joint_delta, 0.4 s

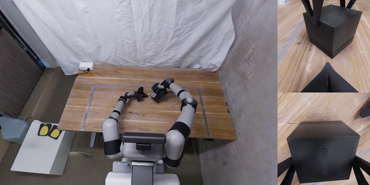R joints -67 23 -75 -55 -20 -24 -59, 535 -131 78, 5 5 -100, 64 76 7, 89. L joints -18 9 -17 -62 0 -11 -68, 535 -29 29, 9 -94 -33, -100 -9 0, 0. Camera -160 8 1196, 53 3 -85, 4 -100 -1

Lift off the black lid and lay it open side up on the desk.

R500499500502500498498500 L480441553588474448480500
